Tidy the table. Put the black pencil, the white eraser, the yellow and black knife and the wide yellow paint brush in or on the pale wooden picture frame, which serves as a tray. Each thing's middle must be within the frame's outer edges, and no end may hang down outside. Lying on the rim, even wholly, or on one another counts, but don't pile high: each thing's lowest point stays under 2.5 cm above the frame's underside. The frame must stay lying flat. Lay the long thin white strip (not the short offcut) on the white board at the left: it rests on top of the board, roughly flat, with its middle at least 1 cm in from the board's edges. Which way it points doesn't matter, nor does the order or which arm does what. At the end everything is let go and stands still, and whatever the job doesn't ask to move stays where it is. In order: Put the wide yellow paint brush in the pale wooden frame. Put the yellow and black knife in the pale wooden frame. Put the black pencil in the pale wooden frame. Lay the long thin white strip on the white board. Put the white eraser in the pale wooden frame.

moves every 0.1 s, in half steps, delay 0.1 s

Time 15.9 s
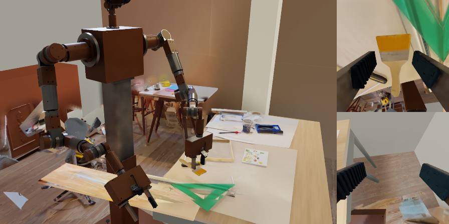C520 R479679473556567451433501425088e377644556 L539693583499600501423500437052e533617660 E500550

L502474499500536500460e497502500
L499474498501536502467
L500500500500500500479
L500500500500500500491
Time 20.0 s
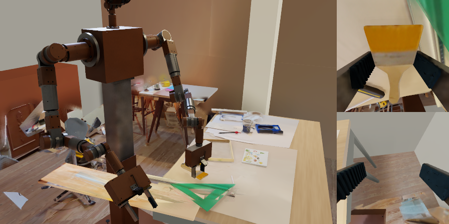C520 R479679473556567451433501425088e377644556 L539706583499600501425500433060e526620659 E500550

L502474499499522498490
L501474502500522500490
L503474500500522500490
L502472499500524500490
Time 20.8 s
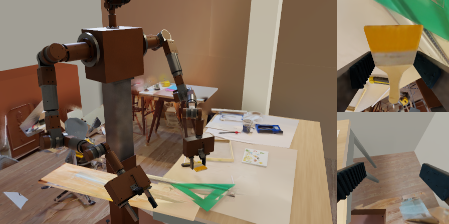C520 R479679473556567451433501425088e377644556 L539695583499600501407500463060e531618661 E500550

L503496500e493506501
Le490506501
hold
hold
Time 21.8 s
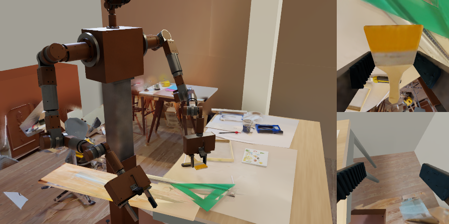C520 R479679473556567451433501425088e377644557 L540694585499600500405499468060e532620665 E500550

L568542640498516507490e527558630
L584540673498518504490e527554657
L593528695500522500490e523544673
L589508693502522496490e517526666
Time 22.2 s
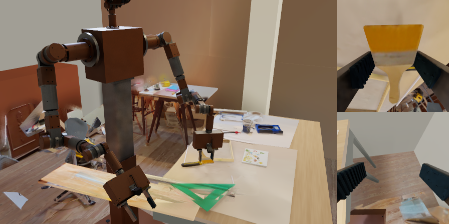C520 R478679472556567451433501426088e376644557 L555701615494600499402494483060e537630690 E500550

L578492676502520493490e512510648
L564486641502518490490e509498620
L536490588502512493490e503496574
L513494534e501498528
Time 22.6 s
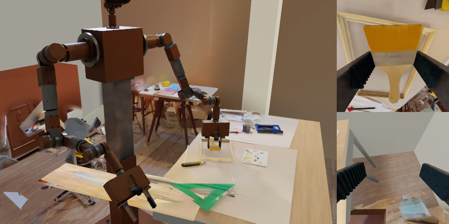C520 R479679473556567451433501426088e376644557 L571699649500600501400500497060e539633719 E500550

L504498507
hold
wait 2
L500512500500506500490
L500522497500514500490
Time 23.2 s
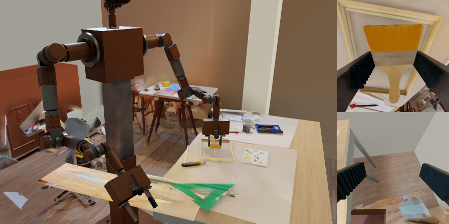C520 R480679473556567451433501425088e377644556 L571699651500600500400500499060e539632722 E500550

L500526500500516500490
L500526500500514500490
L502524499500512500490
L500524500500510500490
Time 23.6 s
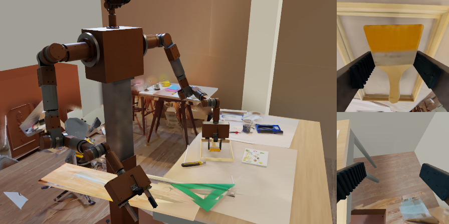C520 R480679473556567451433501425088e377644556 L571705651500600500400500510060e539632723 E500550

L500524500
L501522502
L501516502
L500510500
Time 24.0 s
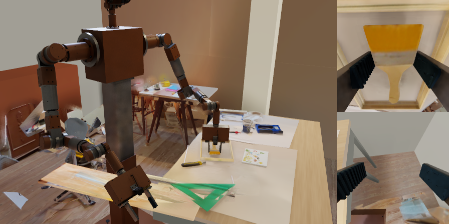C520 R480679473556567451433501425088e377644556 L572709651500600500401500513060e539632723 E500550

L500510500
L498506501501500502514
L498502501501500502513
L502500499500500500510
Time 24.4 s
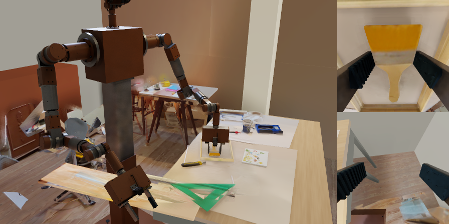C520 R480679473556567451433501425088e377644556 L571711651500600501401500513067e539633722 E500550

hold
hold
hold
L500488500
L500476500
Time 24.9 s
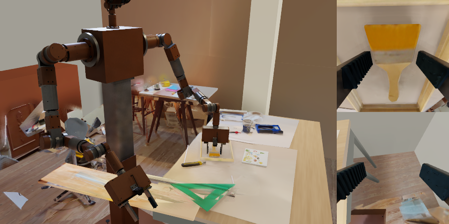C520 R480679473556567451433501425088e377644556 L571711652499600501401499513072e539633722 E500550

L499474498499500498486
L502472499499500498486
L500472500500516500493
L502474499500534500500
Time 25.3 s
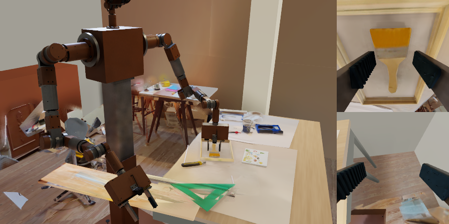C520 R480679473556567451433501425088e377644556 L571706651500600501401500516060e540632723 E500550

L503486500502520499500
L504496502
hold
hold
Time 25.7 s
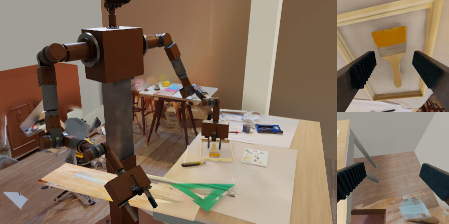C520 R480679473556567451433501425088e377644556 L571703652500600501404500527059e542630723 E500550

hold
L483502486500512500500e498502491
L443502449500538503500e490510461
L398498408501568504500e480516428
L371490386500584503500e473516407
L366480383497588500500e471512404
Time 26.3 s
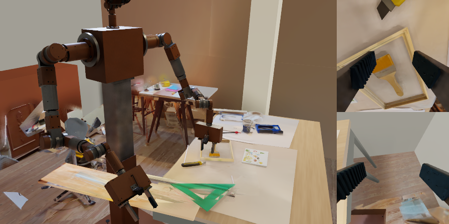C520 R480679473556567451434501425088e377644556 L556703638499600502420498560059e540632714 E500550

L387474402496576498500e474506417
L430480439497546500500e483502446
L471490475500518500500e493500477
L496498495
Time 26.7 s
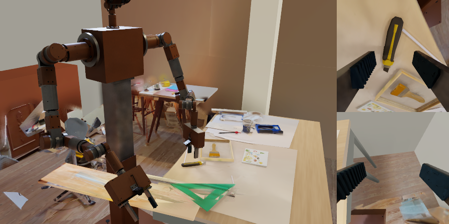C520 R479679473556567451433501425088e377644556 L536699621500600501455499589059e535634699 E500550

hold
hold
hold
L502510499500506500500
L503522497500514500500
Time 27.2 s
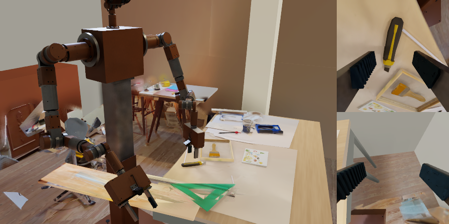C520 R479679473556567451433501425088e377644556 L536699621501600501457499590059e535634698 E500550

L502526496500516500500
L503526497500516500500e480512501
L502524499500516500500e474514501
L496528498498516501500
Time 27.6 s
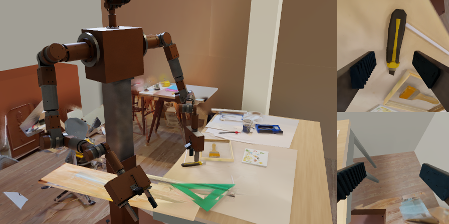C520 R479679473556567451433501425088e377644556 L538704620501600501469500595059e534634698 E500550

L500528497500514500500
L502526499502510499500
L502524499e477510498
L500524500e472514498
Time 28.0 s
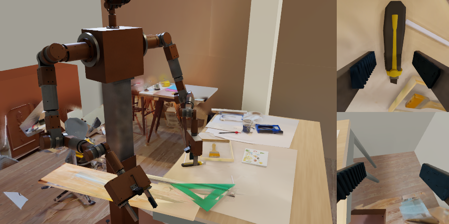C520 R479679473556567451433501425088e377644556 L538710620502600501477500597059e533635698 E500550

L497520500500500503489
L497514500498500501489
L500506500500500500460
L498502501500500500460
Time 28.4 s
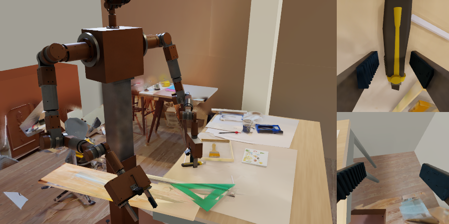C520 R479679473556567451433501425088e377644556 L538713619501600500478500598045e530636697 E500550

L500500500500500500460
L501500502500500500471
L500500500500500500471
L498500501500500500471
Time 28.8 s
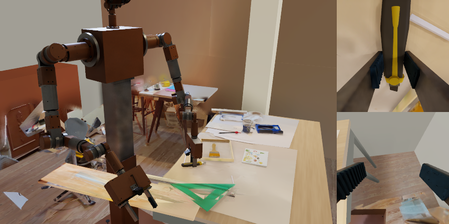C520 R479679473556567451433501425088e377644556 L537713619501600500478500598030e530636698 E500550

L500488500
L500476500
L500472500e492504497
L500472500e490504498
L497476500
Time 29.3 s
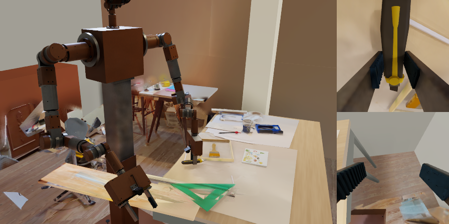C520 R479679473556567451433501425088e377644556 L538709620502600501478500598030e529636698 E500550

L499474498
L500472500
L500474500
L502472499
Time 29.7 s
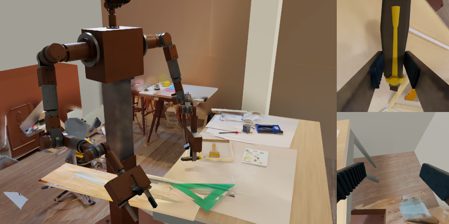C520 R479679473556567451433501425088e377644556 L537703620501600501478500598030e529636697 E500550

L499472498
L502484499
L502496499
hold
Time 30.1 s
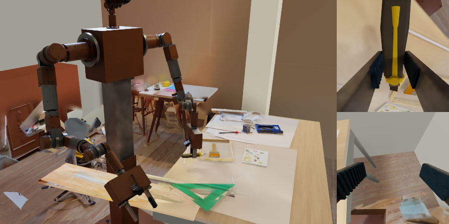C520 R479679473556567451433501425088e377644556 L537699620501600501478500598030e530636697 E500550

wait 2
L513504512501492502490e504500507
L549510548503468503490e513500536
L595516592504438505490e523498570
L632514626505418503490e531492595
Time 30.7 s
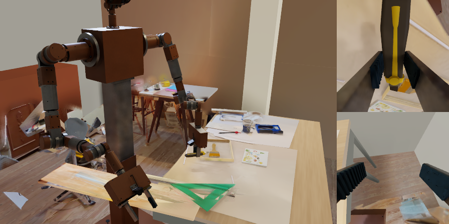C520 R479679473556567451433501425088e377644556 L545700626499600501461498592030e533635702 E500550

L649504649506410500490e533486606
L653490656503408497490e530478609
L641476648500416494490e528474603
L612470620499434493490e520476581
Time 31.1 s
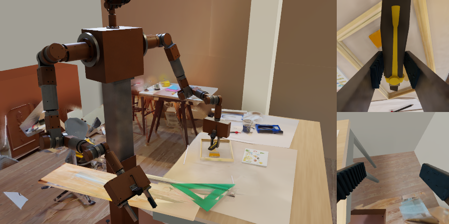C520 R479679473556567451433501426088e377644557 L576699657498600502412497548030e539632723 E500550

L568478576499460496490e511484549
L526492530500486497490e506494519
L504498505
hold
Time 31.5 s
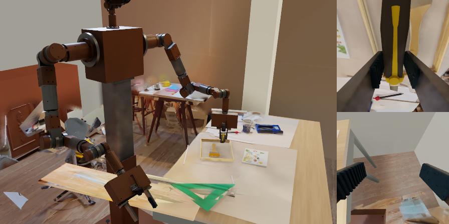C520 R479679473556567451433501425088e377644556 L588696670500600501403500524030e541629733 E500550

hold
hold
L500512500500498500490
L502524499500494500490
L500528500500492500490
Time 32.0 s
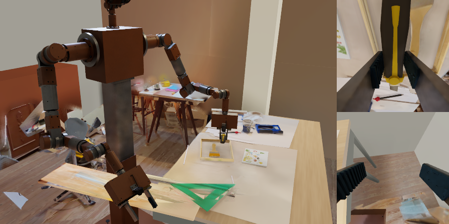C520 R479679473556567451433501425088e377644556 L588697670501600501403500523030e541630732 E500550

L500526500500492500490
L499526498500492500490
L499526498500492500490
L500526500500494500490
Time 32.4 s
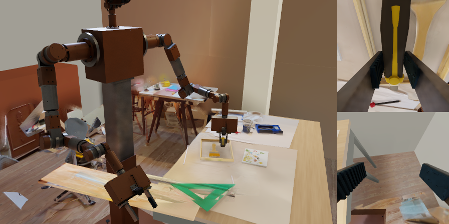C520 R479679473556567451433501425088e377644556 L588703670501600501401500517030e539631731 E500550

L499526498500494500490
L497524500
L498522501
L500516500
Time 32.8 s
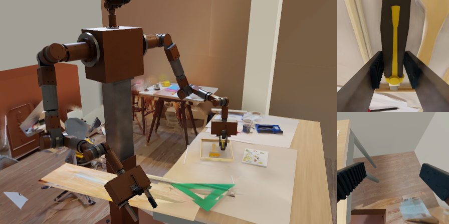C520 R479679473556567451433501425088e377644556 L588708670501600501401501513030e537632730 E500550

L500510500
L500510500
L500506500500502500514
L499502498498502501513
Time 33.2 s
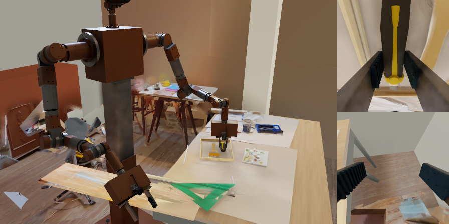C520 R479679473556567451433501425088e377644556 L588711670501600501401501513031e537633730 E500550

L500500500500500500510
hold
hold
hold
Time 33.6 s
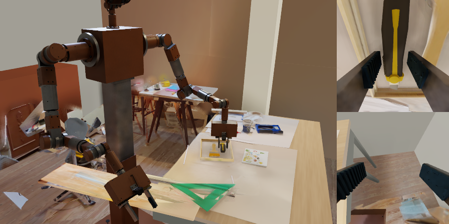C520 R479679473556567451433501425088e377644556 L588711670501600501401501514042e537633730 E500550

L500488500
L500476500
L500472500500500500508
L500474500500500500508
L502472499500486500500
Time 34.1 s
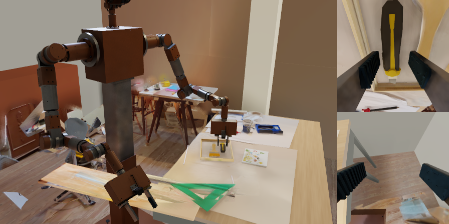C520 R479679473556567451433501425088e377644556 L587707670500600502401500514048e537632730 E500550

L502474499500472500500
L502484499500484500500
hold
hold
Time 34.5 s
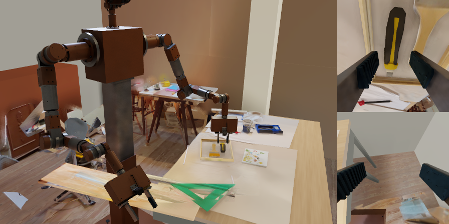C520 R479679473556567451433501425088e377644556 L587703670500600502400500502050e537633730 E500550

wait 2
L507500508500492500500e498500504
L522502531500474500500e497500508
L543500563500452500500e493500516
L560498591502434499500e494498521
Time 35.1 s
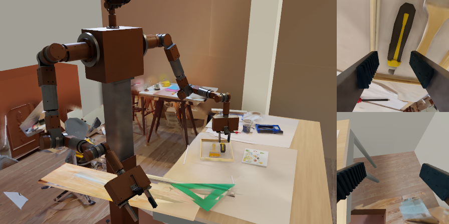C520 R479679473556567451433501425088e377644556 L591702674500600501401500488050e537632730 E500550

L562500615502418499500e491498526
L560498631502410499500e489498528
L553498642502406499500e489498528
L541498636499410498500e488498526
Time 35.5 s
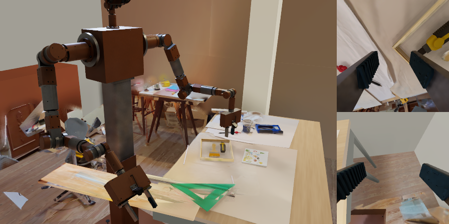C520 R479679473556567451433501425088e377644556 L604702700500600502427501431050e535632735 E500550

L527498627497418500500e488498523
L517498612498428501500e491498521
L508498583500446500500e492498515
L504498547499468498500e494500508
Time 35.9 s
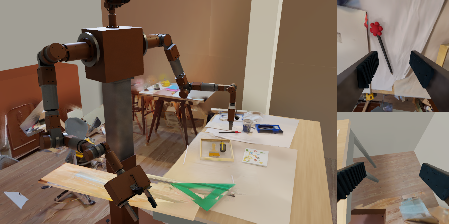C520 R479679473556567451433501425088e377644556 L610701725500600500478500403050e533632740 E500550

L502500517500488500500e498500504
hold
hold
hold
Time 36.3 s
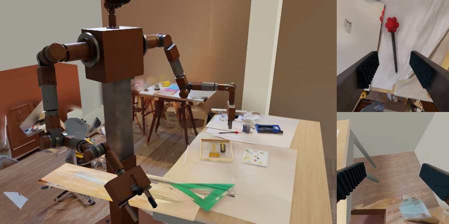C520 R479679473556567451433501425088e377644556 L610701729500600500488500401050e532632741 E500550

hold
L494510500500496500484
L492522499500494500484
L490526498500492500492
L489526499500490500500
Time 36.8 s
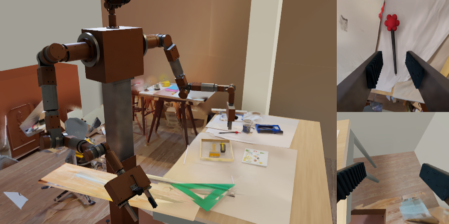C520 R479679473556567451433501425088e377644556 L609704729500600500491500400036e531632740 E500550

L487526498498490501500
L487526498498492501500
L494514500
L497514500
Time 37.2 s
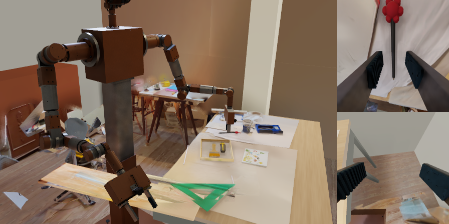C520 R479679473556567451433501425088e377644556 L607709729500600499497499400035e529634739 E500550

L500520500
L500516500
L499510498500500500489
L500510500500500500489
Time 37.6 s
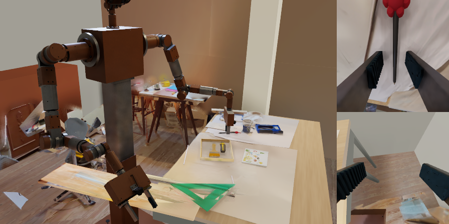C520 R479679473556567451433501425088e377644556 L607712729499600500498500400032e529634739 E500550

L500506500500500500471
L500502500500500500474
L500500500500500500484
L500500500
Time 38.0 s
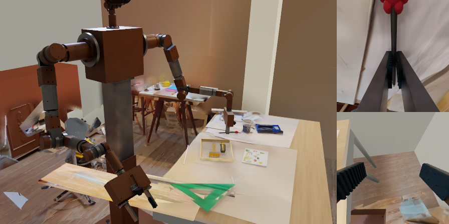C520 R479679473556567451433501425088e377644556 L606713730499600500498500400005e529634738 E500550

hold
hold
L500488500
L500476500
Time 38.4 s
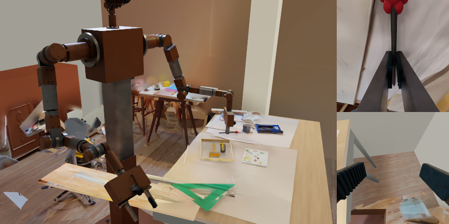C520 R479679473556567451433501425088e377644556 L606713729499600500498500400005e529634739 E500550

L500474500
L500474500
L500474500
L501472502
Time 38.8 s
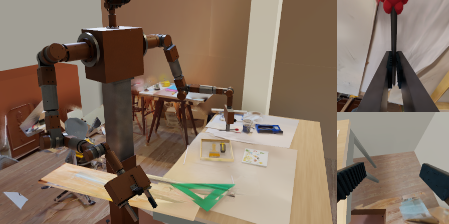C520 R479679473556567451433501425088e377644556 L606707729499600500497499400005e529634739 E500550

L501484502
hold
hold
hold
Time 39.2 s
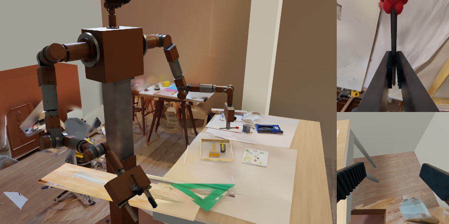C520 R479679473556567451433501425088e377644556 L607705729500600499497499400005e529634740 E500550

L502498493502504499496e500500500
L505492478503518497496e503498503
L506486458505536496496e505496509
L505482438508552493496e509492513
L495482417508566493496e510492518
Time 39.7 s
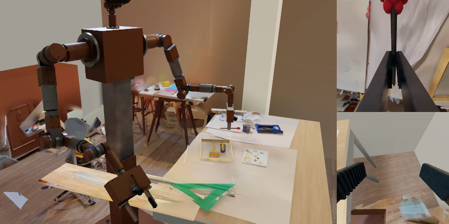C520 R479679473556567451433501425088e377644556 L607702722502600502478503402005e530633741 E500550

L476484402508576493496e511490519
L454490392507582496496e511490519
L429498387506588500496e513488518
L408502392504588505496e513490515
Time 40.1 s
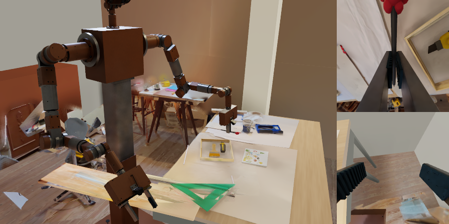C520 R479679473556567451433501425088e377644556 L600700700508600504428509432005e532631745 E500550

L390506405504584507496e512490516
L384508423501576507496e510490515
L383508440499568508496e506492513
L390508458501558510496e506494510
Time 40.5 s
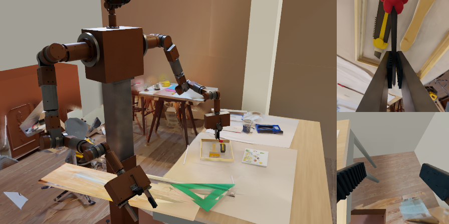C520 R479679473556567451433501425088e377644556 L577701681505600502401505486005e535629748 E500550

L414506474499542508496e505496506
L451502489500524506496e501498504
L482500497501510502496e501500502
hold
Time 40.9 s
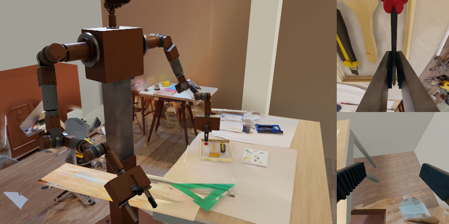C520 R479679473556567451433501425088e377644556 L562702676500600501401499513005e535628749 E500550

hold
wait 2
L502512499
L502524499
L500526500
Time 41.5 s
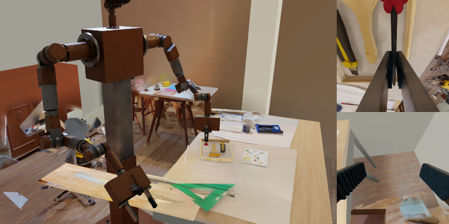C520 R479679473556567451433501425088e377644556 L562703676500600501401500514005e535628749 E500550

L499526498
L499526498
L500526500
L498520501
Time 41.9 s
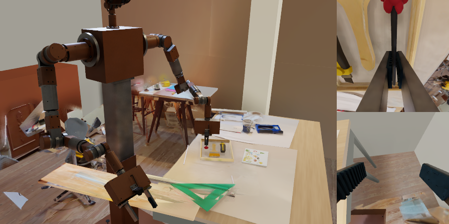C520 R479679473556567451433501425088e377644556 L562709675500600501401500514005e534629748 E500550

L498512501
L500506500500500500515
L500502500500500500515
L500500500500500500509
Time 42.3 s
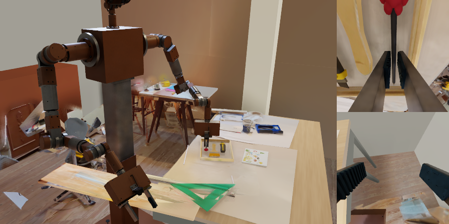C520 R479679473556567451433501425088e377644556 L562711675500600501401500514015e533630748 E500550

hold
hold
hold
L500488500
L499476498
